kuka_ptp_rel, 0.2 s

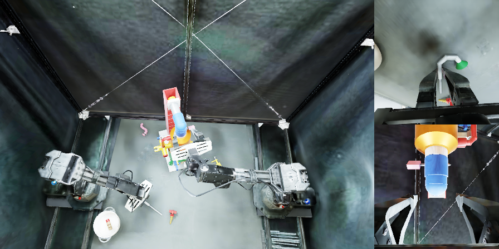R joints 2 9 -22 -58 81 -108, 164 0 401, 83 29 -48, -33 94 0, 61. L joints -8 2 44 0 42 -156, -45 185 15, -1 -1 -100, 84 -54 0, 10. Camera -207 7 1226, 44 -2 -90, 4 -100 4

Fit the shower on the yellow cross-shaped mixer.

R: PTP_REL {A1 0.00, A2 0.00, A3 0.00, A4 0.00, A5 -0.06, A6 0.00}
R: GRIP(62.0)
L: PTP_REL {A1 -0.02, A2 -0.50, A3 -0.32, A4 -0.07, A5 0.52, A6 0.13}
L: GRIP(0.0)
